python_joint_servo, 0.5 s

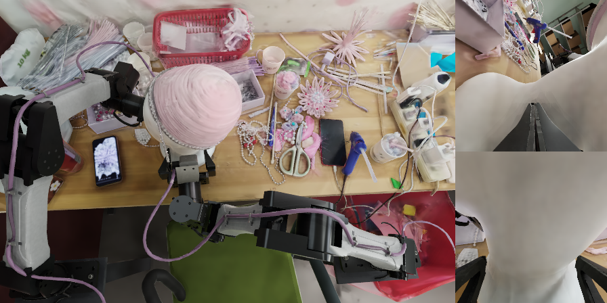R joints 75 148 85 58 71 7, 293 75 72, 100 6 -3, 6 -100 -2, 90. L joints -18 145 107 -56 80 34, 388 102 84, -31 -94 -17, -52 2 86, 0. Camera 48 -8 727, 34 -4 -94, -7 -100 2
right.servo_j([1.310, 2.589, 1.477, 1.017, 1.244, 0.114])
right.gripper.move(0.090)
left.servo_j([-0.307, 2.533, 1.873, -0.977, 1.404, 0.587])
left.gripper.move(0.000)

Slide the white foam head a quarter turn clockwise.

right.servo_j([1.346, 2.595, 1.466, 0.973, 1.296, 0.122])
left.servo_j([-0.271, 2.544, 1.984, -1.208, 1.311, 0.735])
